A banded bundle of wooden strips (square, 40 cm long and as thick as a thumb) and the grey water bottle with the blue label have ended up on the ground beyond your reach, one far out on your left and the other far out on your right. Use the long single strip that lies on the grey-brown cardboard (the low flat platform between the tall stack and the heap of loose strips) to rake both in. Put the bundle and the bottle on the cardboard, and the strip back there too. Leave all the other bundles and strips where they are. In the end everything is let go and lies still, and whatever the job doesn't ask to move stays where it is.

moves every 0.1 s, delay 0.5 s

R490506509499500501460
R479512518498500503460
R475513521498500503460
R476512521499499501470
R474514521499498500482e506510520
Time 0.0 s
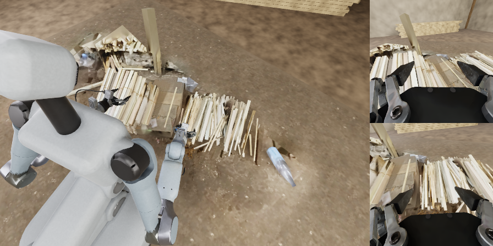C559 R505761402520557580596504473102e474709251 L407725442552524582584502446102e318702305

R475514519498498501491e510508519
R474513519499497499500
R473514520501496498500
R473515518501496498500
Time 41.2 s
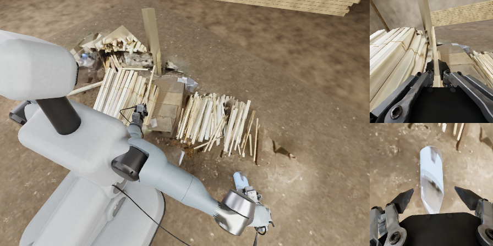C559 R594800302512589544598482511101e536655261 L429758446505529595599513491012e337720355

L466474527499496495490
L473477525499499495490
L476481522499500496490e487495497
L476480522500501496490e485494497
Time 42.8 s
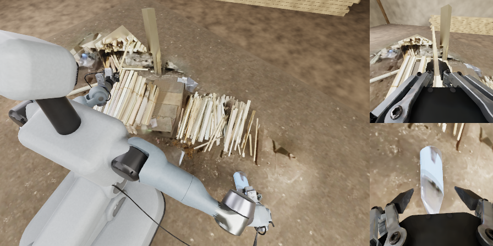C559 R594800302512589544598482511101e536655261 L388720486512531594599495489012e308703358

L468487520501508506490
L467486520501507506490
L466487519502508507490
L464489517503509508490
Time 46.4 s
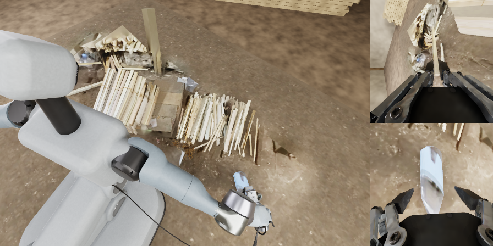C559 R594800302512589544598482511101e536655261 L276714485528567569532561428012e278657346

L466518490498493503490e501505498
L468516491498493502490
L467517491497493503490
L467518492497492503490
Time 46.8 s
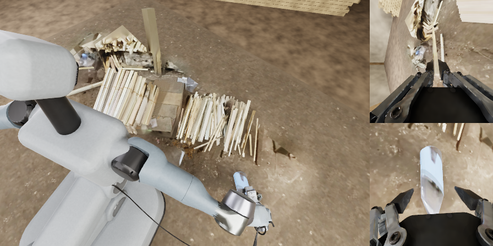C559 R594800302512589544598482511101e536655261 L263720480520570568532561428012e278657344

L468518492497493503490
L467518491496493503490
L467518492495492503490
L469517493495492503490
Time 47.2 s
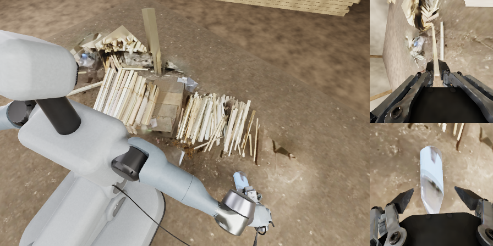C559 R594800302512589544598482511101e536655261 L249727476509574567536560429012e279658344

L480511496497495502490
L483508496497496503490
L483507496497496503490
L484507497497496503490
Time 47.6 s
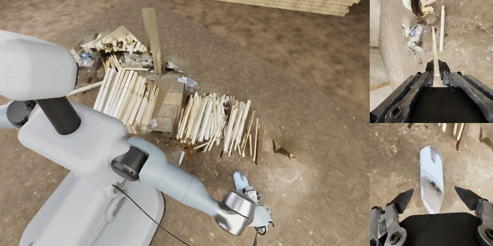C559 R594800302512589544598482511101e536655261 L238734473501577563540558429012e278657346

L485506497497496502490
L489504498497497502490
L491503498498498501490
L492504498498498501490
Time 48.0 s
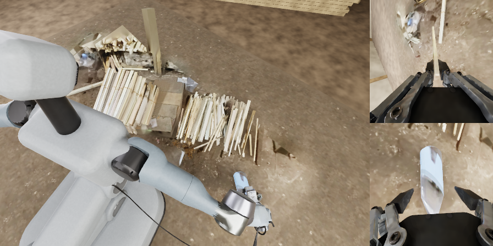C559 R594800302512589544598482511101e536655261 L231737471494580559542556429012e278656349

L491504497
L492503498499498501490
L492503498
L495501500
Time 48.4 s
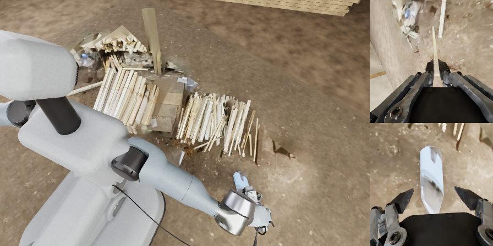C559 R594800302512589544598482511101e536655261 L226739470490582556544554428012e278655352

L498500501
hold
L499499502
L499499502
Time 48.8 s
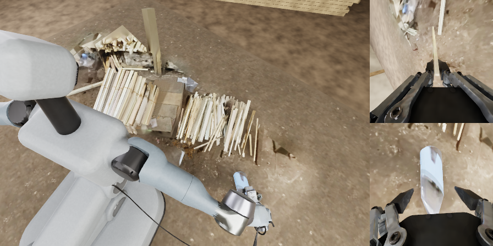C559 R594800302512589544598482511101e536655261 L224741469487583554544553428012e278654353

hold
hold
hold
hold
hold
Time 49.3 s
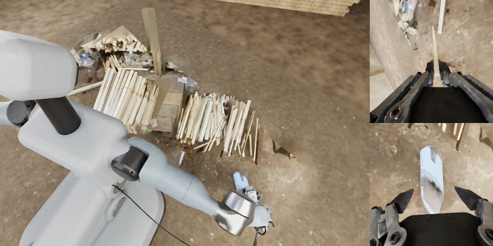C559 R594800302512589544598482511101e536655261 L223741469487583554545553428012e279654354

L509508508500498498490
L518516517501496496490
L521518519501497496490
L517519510496498499490
L515522504491497501490
L512515489492499498490
L506508473495501495490
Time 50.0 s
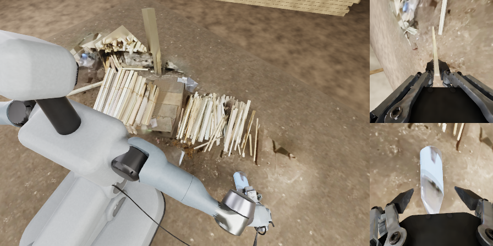C559 R594800302512589544598482511101e536655261 L226744472488583555549553430012e279654356

L500506463498499493490
L503505463498498492490
L507506465499497492490
L510508467500496492490
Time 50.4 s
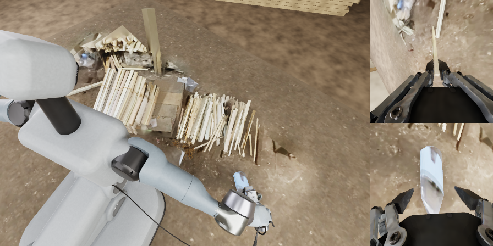C559 R594800302512589544598482511101e536655261 L233750475488587548551547428012e280655360

L514509467500495492490
L517508468500494492490
L520508469500494492490
L521508470499494492490
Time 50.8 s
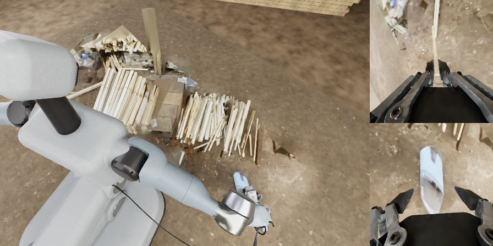C559 R594800302512589544598482511101e536655261 L234752459497588547560539430012e279658349

L523507472499493491490
L524507473500493491490
L526507473500493492490
L527507474499493492490
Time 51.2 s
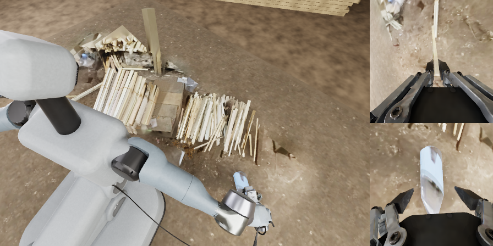C559 R594800302512589544598482511101e536655261 L239756447502588547570533437012e280661337

L528506477499493492490
L528506478500492492490
L529505479500492492490
L530505479500492492490
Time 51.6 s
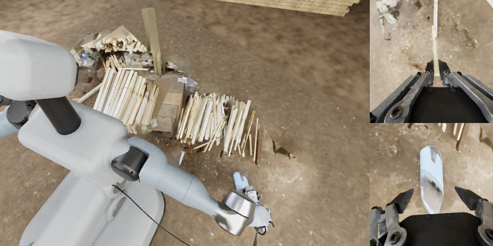C559 R594800302512589544598482511101e536655261 L248759436507588548581523446012e283665325

L531505481500493492490
L532505482500493492490
L532504484500492492490
L533505484500492492490
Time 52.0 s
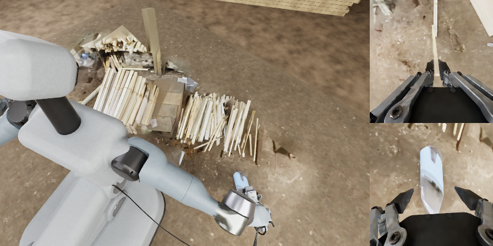C559 R594800302512589544598482511101e536655261 L256761428510587548588515455012e287668315

L534505486501493492490
L535505486501493492490e515502479
L535505488501493492490e513499480
L534505486500495493490
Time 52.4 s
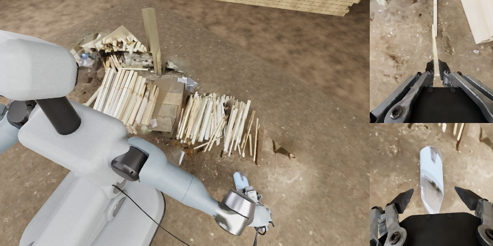C559 R594800302512589544598482511101e536655261 L267763420513586549594504467012e293672305

L535505487500495494490
L535504489500494494490
L525501495501497496490e505495490
L515489498502501504490e498482490
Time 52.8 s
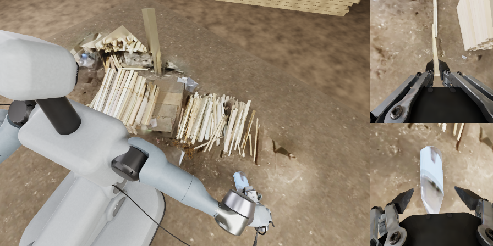C559 R594800302512589544598482511101e536655261 L280766414517584552597494478012e300675296

L509480496501503511490
L514469496502503512490
L514462497504503511490e504470480
L510474499503502507490e499475488
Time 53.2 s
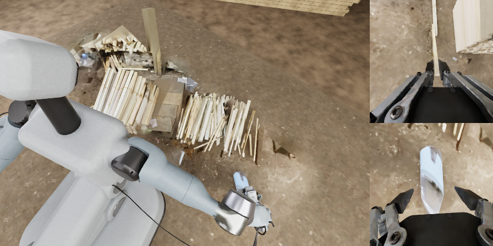C559 R594800302512589544598482511101e536655261 L291768410519582554598487486012e306675289

L505491497
L502499498
hold
hold
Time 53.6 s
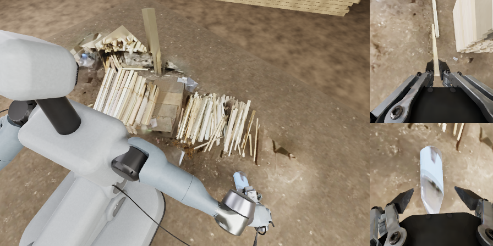C559 R594800302512589544598482511101e536655261 L294757409507582556599503483012e307669285

hold
hold
hold
hold
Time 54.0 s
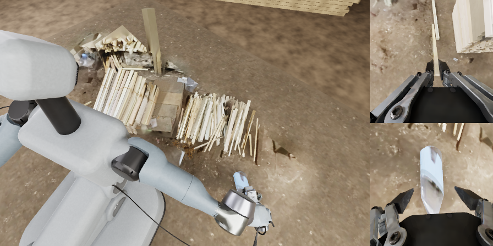C559 R594800302512589544598482511101e536655261 L295755409506582558598505483012e309665281

L512496508505498498490
L525493517510495497490
L533491521512495496490e511508494
L534489522511495495490e506502496
L532490518509494495490
L532489519510493494490
L534487520511493494490e508508498
L533486520510493494490e501503501
L534489516508494494490
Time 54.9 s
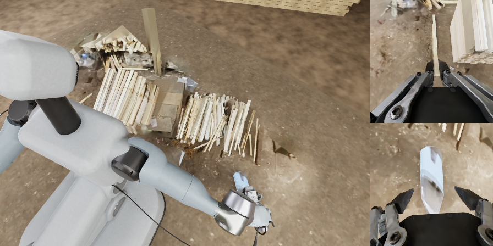C559 R594800302512589544598482511101e536655261 L306751416504572569600502492012e314669279

L533487518509493492490
L533485519509493492490e504512504
L532485519509493492490e495508508
L535488516507494492490
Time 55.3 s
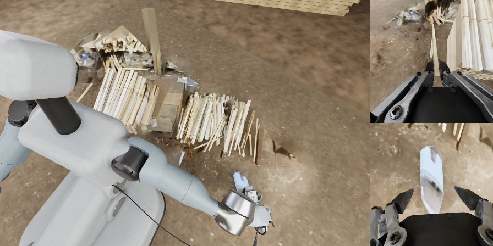C559 R594800302512589544598482511101e536655261 L318747424501561579600495503012e318674278

L536490515506494491490
L536487516506494491490e501517511
L535488515505494490490e493514515
L538490514505495490490
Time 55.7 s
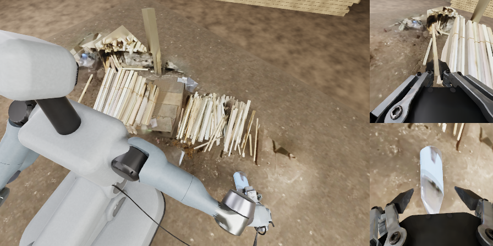C559 R594800302512589544598482511101e536655261 L329742430498552585598485511012e321678279

L537491514505495490490
L537491513504495490490e500521519
L536490514503495490490e492519524
L538490513503497491490
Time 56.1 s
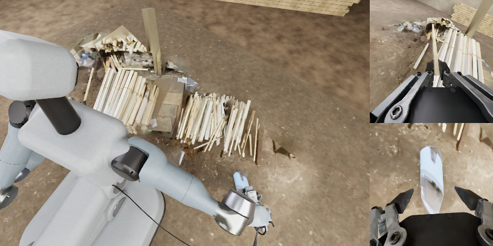C559 R594800302512589544598482511101e536655261 L342738435496547588594472519012e323685282

L538490513503498491490
L537491513502498492490e500522527
L535492513501498493490e493520533
L538493513501501495490
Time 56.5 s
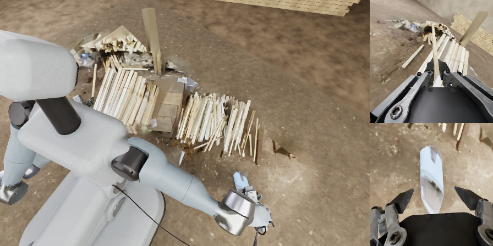C559 R594800302512589544598482511101e536655261 L357734441494542590587457525012e325694290

L538496513501502496490
L536497512501503497490e497517534
L536499512500504498490e491515540
L537500512500505500490
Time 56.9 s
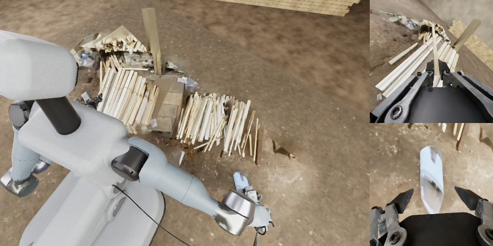C559 R594800302512589544598482511101e536655261 L369731445495541591581449527012e326702298

L537501512500504500490
L536503511500504501490e505514535
L536504511500505503490e501512539
L536504512500506504490
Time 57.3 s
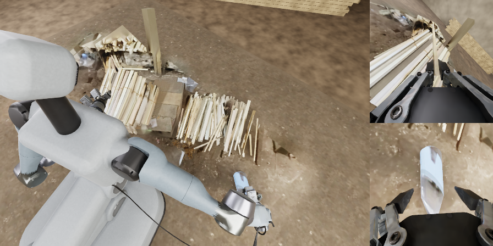C559 R594800302512589544598482511101e536655261 L385729450501541591580445523012e327710311

L536506511500506504490
L536507510501506505490
L535509509501506506490e508507532
L534513508501506506490e506506533
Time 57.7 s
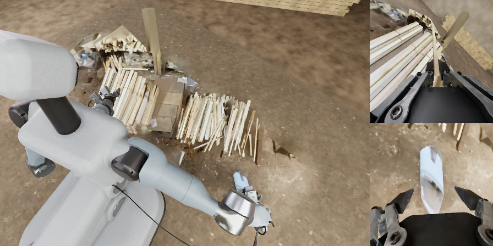C559 R594800302512589544598482511101e536655261 L399730454506541591583447519012e330715323

L533515507501506507490
L532518505501505508490
L529523502500505508490
L526528499499504508490e509503521
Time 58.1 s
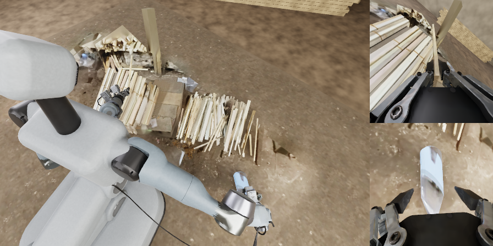C559 R594800302512589544598482511101e536655261 L412733457510541591587452512012e333719333

L523529498499504508490e507502522
L521530496500504509490
L518533494500504509490
L518534492499504508490
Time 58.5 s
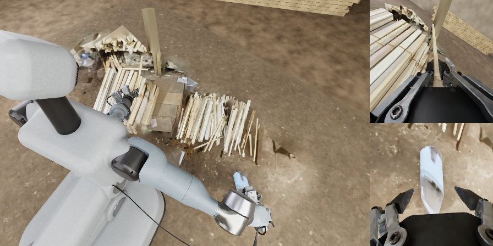C559 R594800302512589544598482511101e536655261 L425740458513541590592462504012e338721343

L515533491501504508490e504500512
L513533489502504508490e502500513
L510535488501504509490
L509534486501504508490
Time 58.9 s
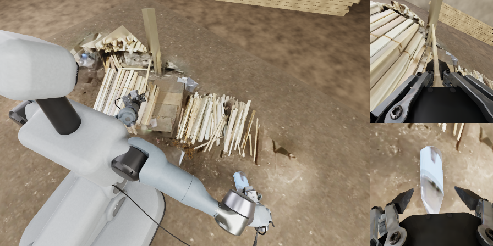C559 R594800302512589544598482511101e536655261 L433752455513543589596473499012e341722348

L508534484502504507490
L506534483502504507490
L504535482502503507490e503500505
L503535480502503506490e504500506
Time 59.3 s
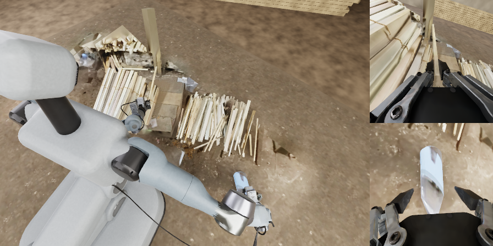C559 R594800302512589544598482511101e536655261 L439765451514542590598483493012e344722350

L503533481502503506490
L500533482502502505490
L500530483502501504490
L498528484501500504490
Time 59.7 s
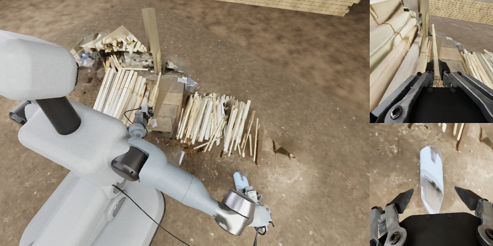C559 R594800302512589544598482511101e536655261 L441777444514541590599491488012e346723350

L498522487501500503490e508501504
L498513493e503500510
L499511499
L500511501
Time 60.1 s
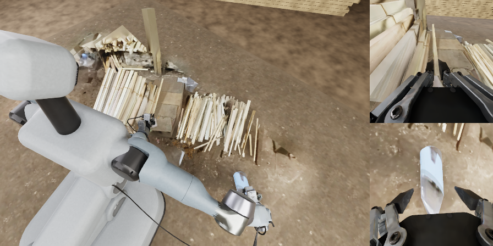C559 R594800302512589544598482511101e536655261 L442788437514538591599497486012e349723350

L499513500
L499510500
L499508501501499501490e506500511
L500508501e506499513
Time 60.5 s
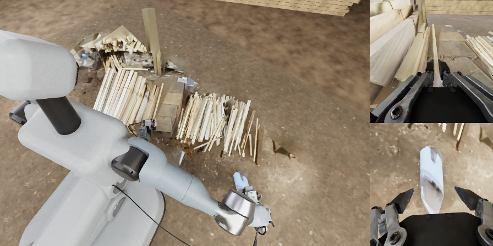C559 R594800302512589544598482511101e536655261 L442794434514538591599498486012e351724350

L501507502
L499508501
L499506501
L500502501
